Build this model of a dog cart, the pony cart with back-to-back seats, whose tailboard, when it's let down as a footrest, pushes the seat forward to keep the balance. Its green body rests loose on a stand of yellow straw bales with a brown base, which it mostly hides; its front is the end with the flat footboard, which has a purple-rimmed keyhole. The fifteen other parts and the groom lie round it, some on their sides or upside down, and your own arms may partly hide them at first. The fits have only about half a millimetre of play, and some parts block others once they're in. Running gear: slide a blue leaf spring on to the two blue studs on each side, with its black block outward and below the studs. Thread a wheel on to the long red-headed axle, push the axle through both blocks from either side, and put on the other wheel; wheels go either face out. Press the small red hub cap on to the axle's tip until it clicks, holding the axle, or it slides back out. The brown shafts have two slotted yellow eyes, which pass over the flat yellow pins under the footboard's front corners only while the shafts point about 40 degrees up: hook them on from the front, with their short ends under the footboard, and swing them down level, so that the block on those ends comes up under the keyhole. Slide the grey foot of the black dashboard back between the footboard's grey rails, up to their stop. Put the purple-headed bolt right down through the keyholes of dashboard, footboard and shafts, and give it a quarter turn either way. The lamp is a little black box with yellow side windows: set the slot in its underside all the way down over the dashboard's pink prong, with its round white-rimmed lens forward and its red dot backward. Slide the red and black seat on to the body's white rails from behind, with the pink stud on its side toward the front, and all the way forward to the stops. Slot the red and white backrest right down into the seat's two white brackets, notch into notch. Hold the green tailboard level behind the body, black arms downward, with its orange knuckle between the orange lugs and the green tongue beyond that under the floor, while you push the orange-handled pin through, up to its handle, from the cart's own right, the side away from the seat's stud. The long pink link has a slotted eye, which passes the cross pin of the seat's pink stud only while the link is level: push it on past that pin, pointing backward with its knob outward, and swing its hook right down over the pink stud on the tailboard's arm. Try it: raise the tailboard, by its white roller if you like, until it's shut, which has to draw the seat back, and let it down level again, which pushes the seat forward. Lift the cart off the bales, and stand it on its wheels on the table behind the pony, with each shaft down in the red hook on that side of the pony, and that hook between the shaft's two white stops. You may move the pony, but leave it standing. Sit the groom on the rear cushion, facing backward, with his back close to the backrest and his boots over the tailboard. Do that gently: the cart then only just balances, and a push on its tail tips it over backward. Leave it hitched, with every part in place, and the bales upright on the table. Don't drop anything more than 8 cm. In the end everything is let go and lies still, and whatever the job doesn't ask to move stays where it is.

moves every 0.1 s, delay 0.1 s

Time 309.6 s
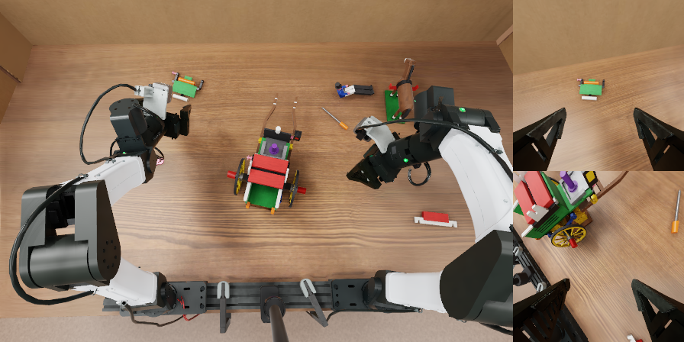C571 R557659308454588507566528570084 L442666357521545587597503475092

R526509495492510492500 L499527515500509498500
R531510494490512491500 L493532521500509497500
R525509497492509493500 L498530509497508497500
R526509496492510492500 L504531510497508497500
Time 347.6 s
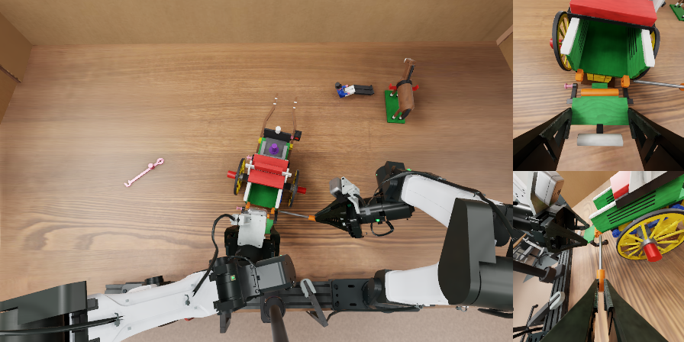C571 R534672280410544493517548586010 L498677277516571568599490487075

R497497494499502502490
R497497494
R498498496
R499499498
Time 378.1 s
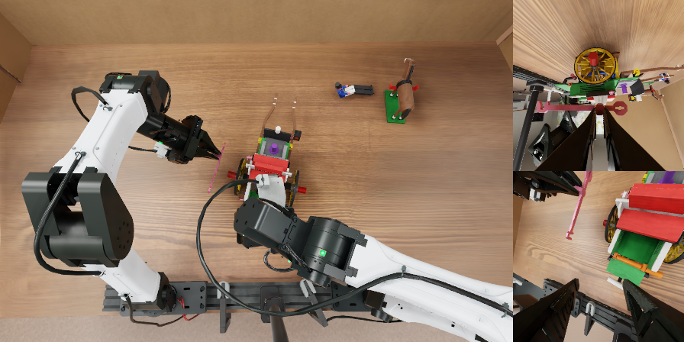C571 R493652280460583540592537515061 L478656312574566485527491596012

R488502507501521496500 L525517488484495488490
R489502506501518496500 L517518488486496492490
R490503505502515497500 L513518490489497495490
R490503504502512497500 L510517489489497496490
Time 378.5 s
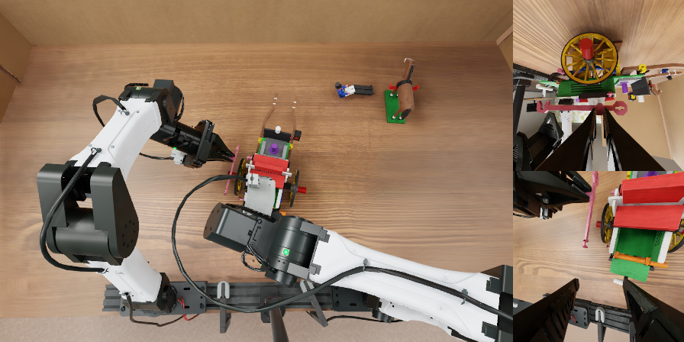C571 R489653281473586543595532497061 L485660312580558485523493597012

R492503503502510497500 L509516489489498497490
R493503503502508497500 L507514489490498497490
R493504502502508497500 L506512489491498497490
R492505502502509496500 L505509489491498497490
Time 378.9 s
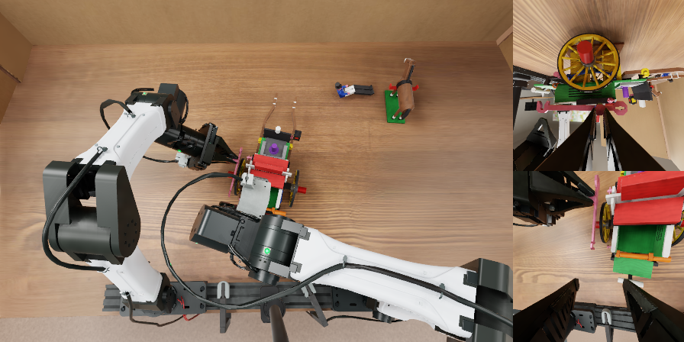C571 R488653281478587544595529488061 L486663311581557485522494597012

R490506502502509496500 L505507489491499498490
R492505502503508497500 L504506490492499498490
R495504503503505498500 L504506491492499498490
R497502503504503498500 L503506493493499498490
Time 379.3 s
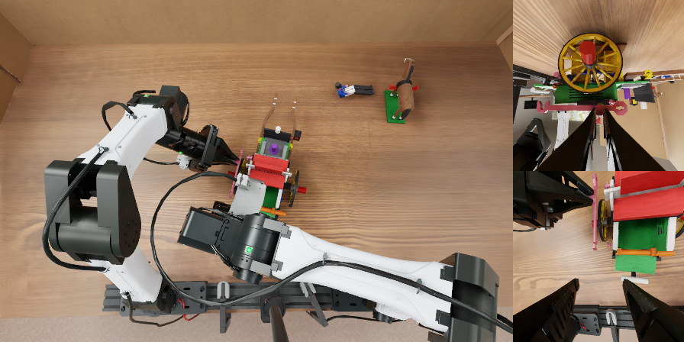C571 R486654281484589543594527481061 L487663310581556484522496598012

R498502503504502497500 L502504495495500498490
R498503503504501497500 L501502497
R498504503504501497500 L501500498
R499503502503501498500
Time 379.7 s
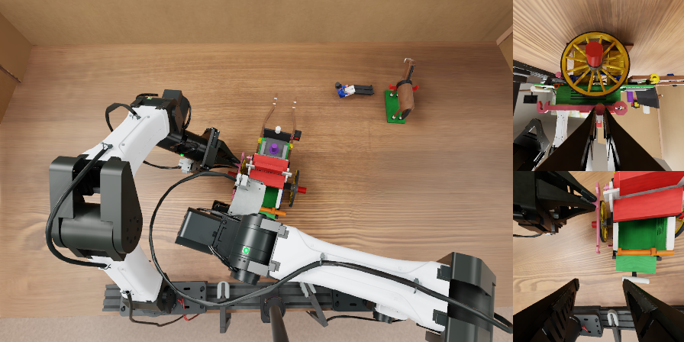C571 R485654281485588544594526480061 L488665309583554482521500598012

R499501502
hold
hold
hold
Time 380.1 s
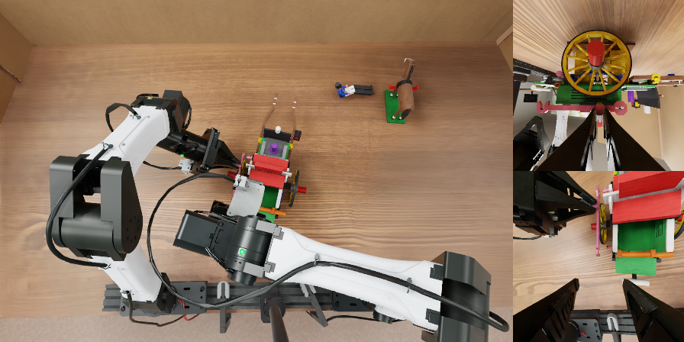C571 R485655282487587547594525479061 L488664309583553482521501598012

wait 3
L500500500501499499490
L501500500
L503500500
L503498500
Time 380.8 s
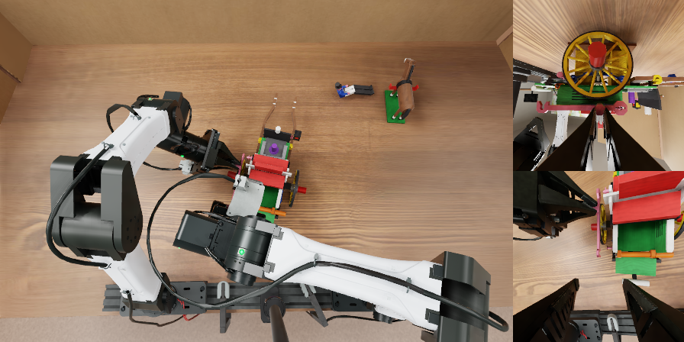C571 R485655282487587547595525479061 L488665309583553482521501598012

L503498500
L502497500
L501497500
L501497500
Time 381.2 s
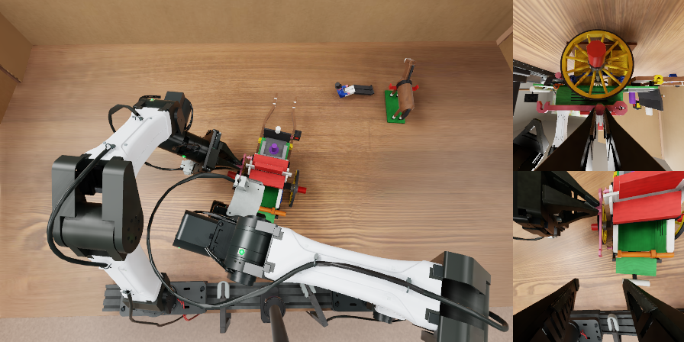C571 R485655282487587547594525479061 L489665309583553481521501598012

L500497500
L500496501
L500495501
L500495501
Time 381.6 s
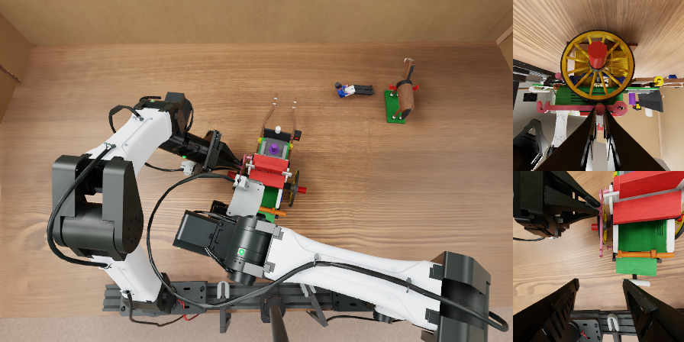C571 R485655282487587547594526479061 L489666309583553482521502598012

L500496501
L500497501
hold
hold
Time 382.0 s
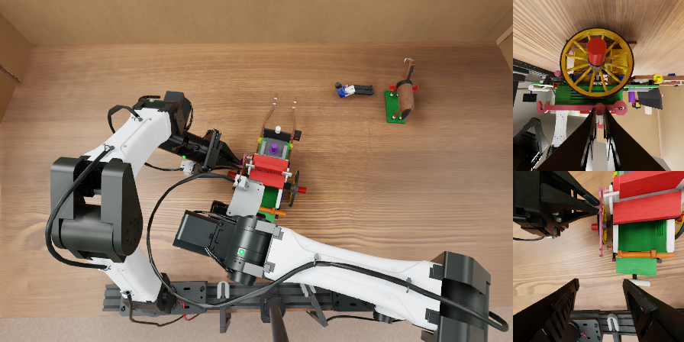C571 R485655282487587547594526479061 L489665309583553482520501598012

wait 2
L497499501
L495499502
L495499503
L498499502
L501500502
L501500502
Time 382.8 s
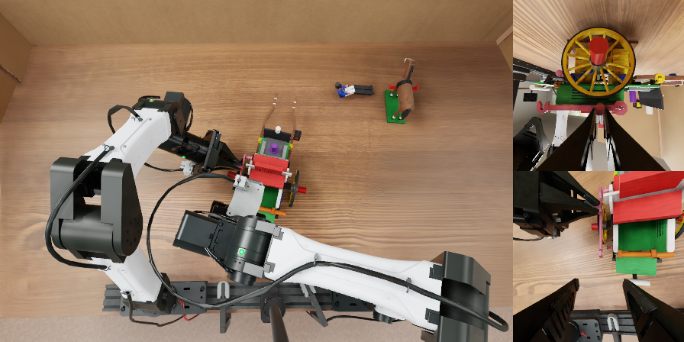C571 R485655282487587547594526479061 L489665308583553482521501598012

L501499502
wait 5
L501499501
L502499501
L503499501
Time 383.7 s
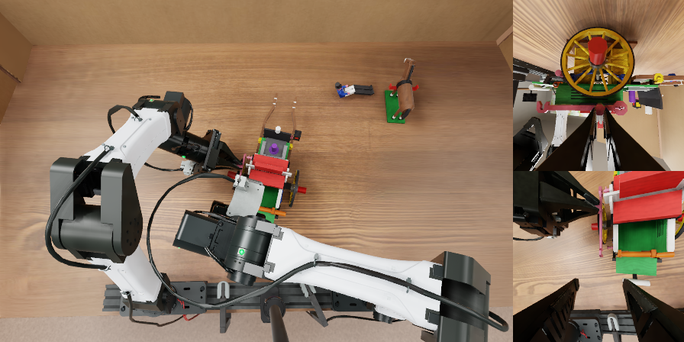C571 R485655282487587547594526479061 L489664308583553482520501598012

L503499501
L502499500
L502499500
L503499500
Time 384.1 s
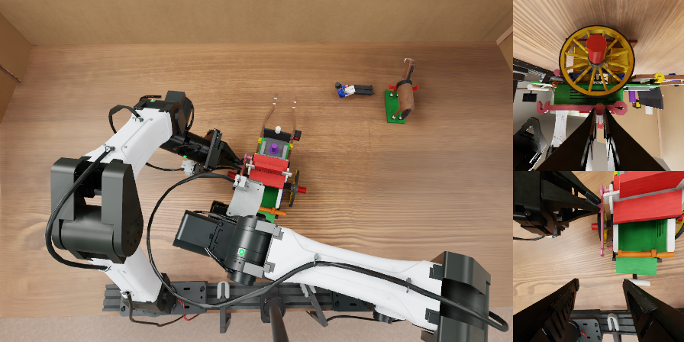C571 R485655282487587547594526479061 L489664309583553482520501598012

L504500499
L504500499
L504500498
L504500497
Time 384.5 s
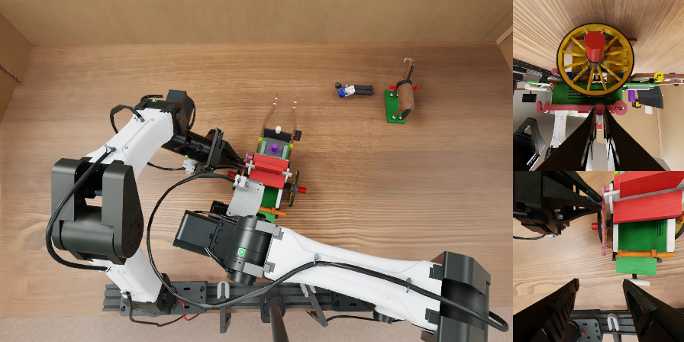C571 R485655282487587547594526479061 L490664309583553483520501598012

L505500497
L505500497
L504500497
L502500498
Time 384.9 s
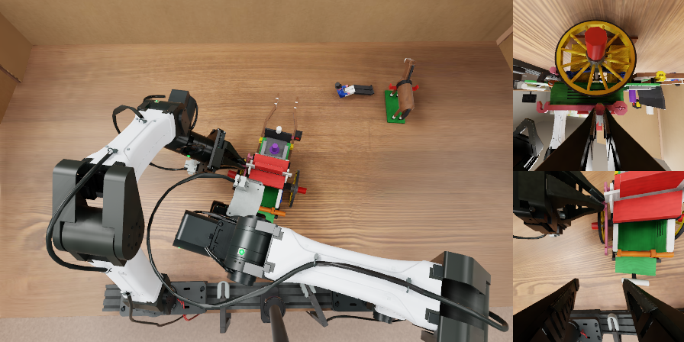C571 R485655282487587547594526479061 L491664309583553482520501598012

L501500498
L501501498
L501501498
hold
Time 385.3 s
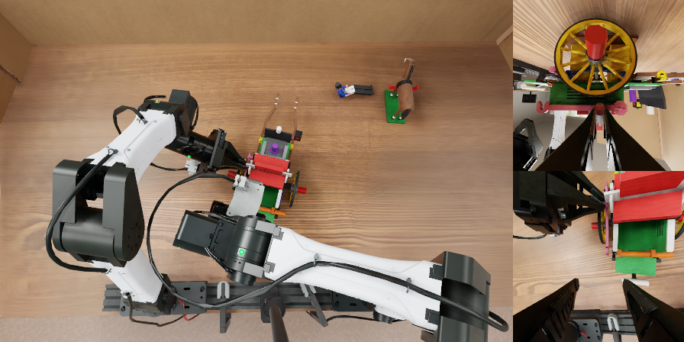C571 R485655282487587547594526479061 L492664309583553483520501598012

hold
hold
hold
hold
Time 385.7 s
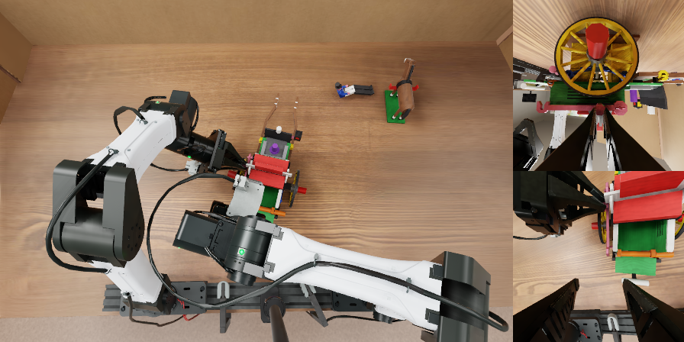C571 R485655282487587547594526479061 L492664308583553482520501598012

hold
L500500500
L501500500
hold
L501500500
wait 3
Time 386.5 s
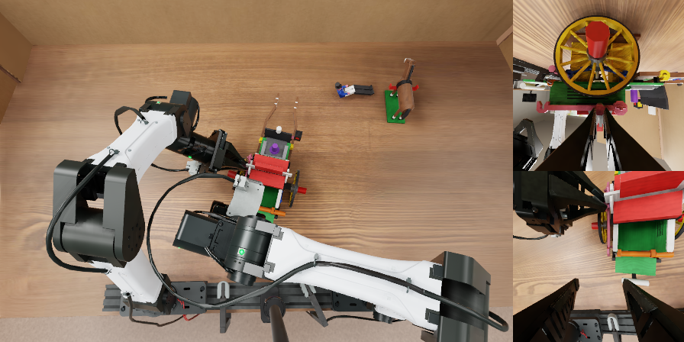C571 R485655282487587547594526479061 L492664308583553482520501598012

hold
L500500500501500500490
L499501500503500500490
L499501500505500499490
L498501500506501499490
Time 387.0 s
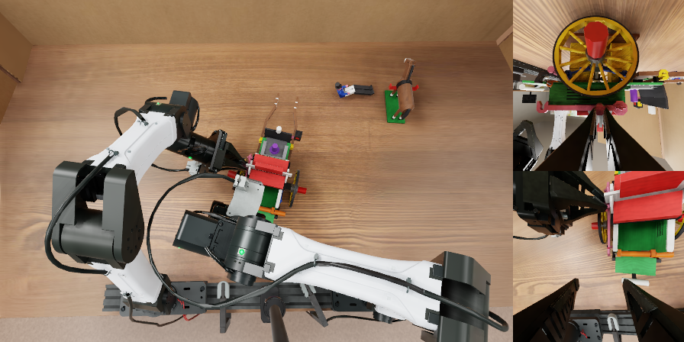C571 R485655282487587547594526479061 L492664308583553483520499598012

L498502501507501499490
L497502502509501499490
L497502502511501498490
L497502502512502498490
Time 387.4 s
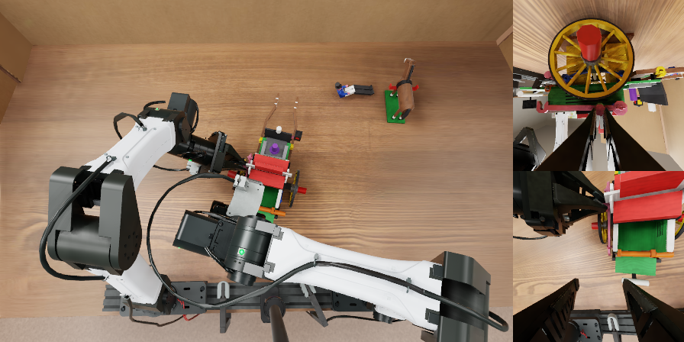C571 R485655282487587547594526479061 L492665308584553487521491597012

L498502501512502498490
L498503501512502498490
L498503501512502497490
L498502501511502497490
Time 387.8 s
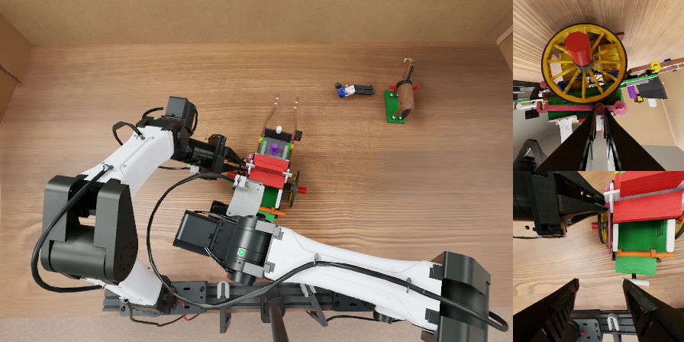C571 R485655282487587547594526479061 L492666309585553493522478595012

L498502501510501497490
L498502501509501497490
L498502501507501498490
L498501501505501498490
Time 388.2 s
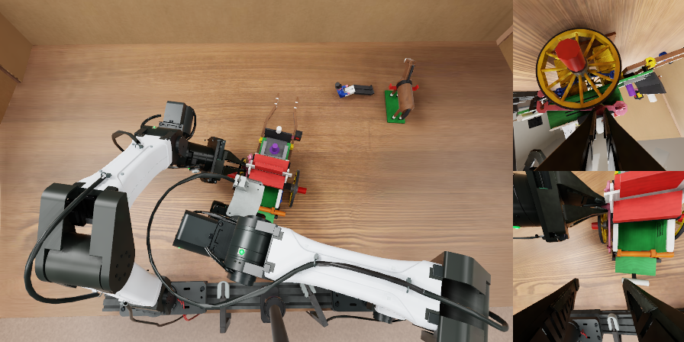C571 R485655282487587547594526479061 L492667309586551498522468592012

L498501501503500498490
hold
hold
hold
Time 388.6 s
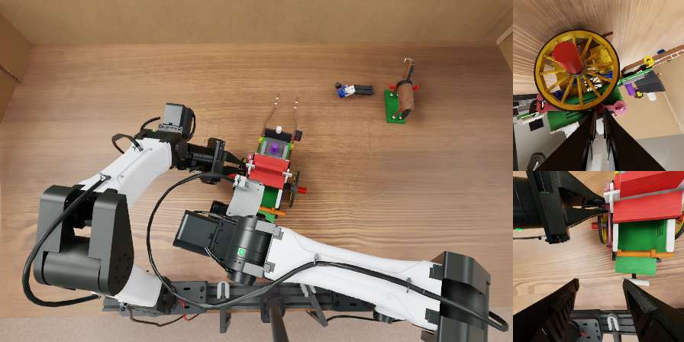C571 R485655282486587547594526479061 L492667309586551499522465591012

hold
hold
hold
hold
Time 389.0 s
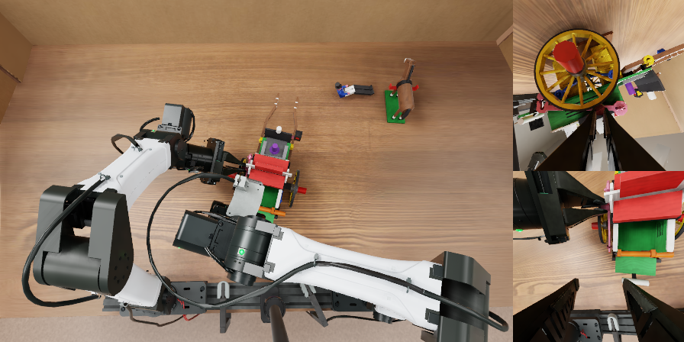C571 R485655282486587547594526479061 L492667309587550499522464591012

hold
hold
L500500501500500500514
L500500501
hold
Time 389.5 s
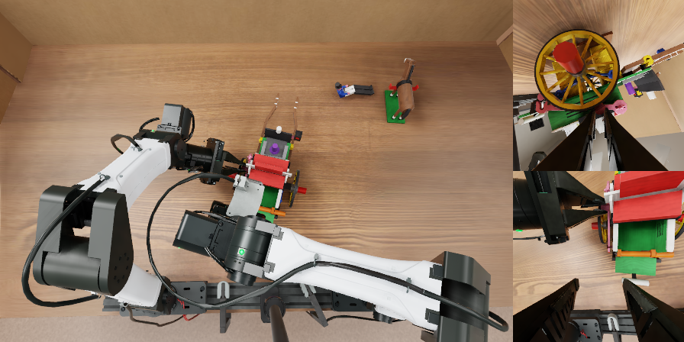C571 R485655282486587547594526479061 L492667309587550499522464591019

L500501500500500501491
L500502500500500501491
L500501500500500501495
hold
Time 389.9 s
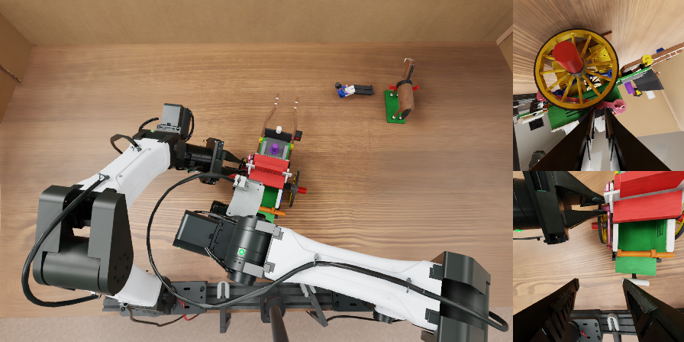C571 R485655282486587547594526479061 L492667309587549499521464591016

hold
hold
L500501500500500501510
L500502500500500501510
L500501500500500501505
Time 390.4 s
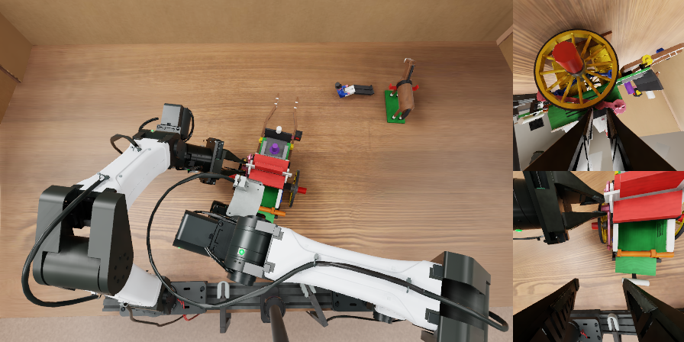C571 R485655282486587547594526479061 L492667309587549499521464591023

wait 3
L500499500
L499498499
L498498500
L498497500
L497495501
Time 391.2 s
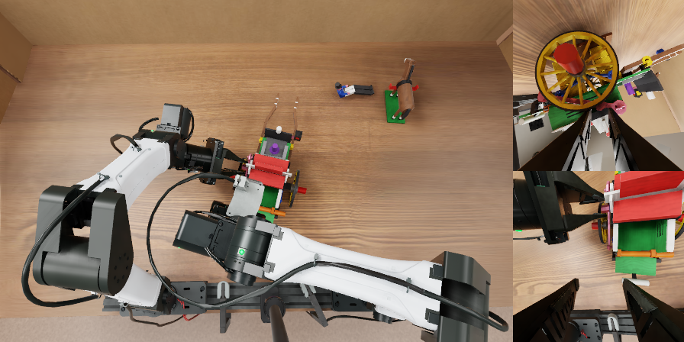C571 R485655282486587547594526479061 L492667309587550499522464591025

L495494501
L493491503
L492488505503500499500
L490483507504500499500
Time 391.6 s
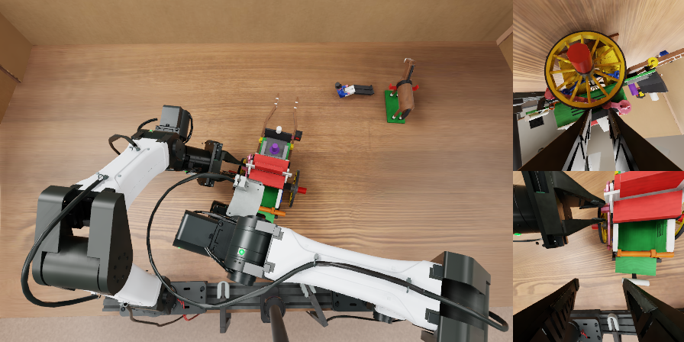C571 R485655282486587547594526479061 L490667307586551497522467592025

L488480509505500499500
L491482509506500499500
L495485509507500499500
L498488507506500499500
